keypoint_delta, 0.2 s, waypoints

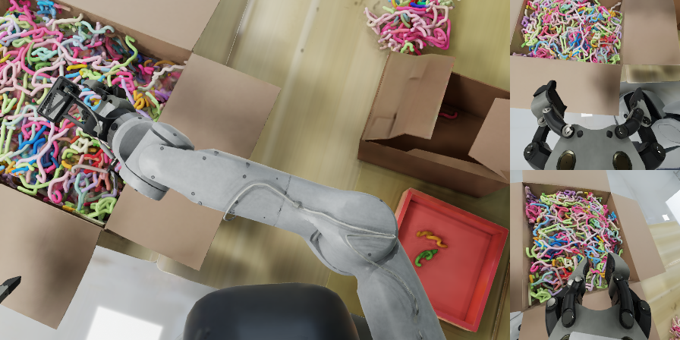R -296 925 343, -62 50 60, 57 -24 79, 29. L -452 929 51, 27 60 75, 94 -2 -33, 121. Camera 1259, 0 98 22, 100 0 0

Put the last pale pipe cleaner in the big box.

done
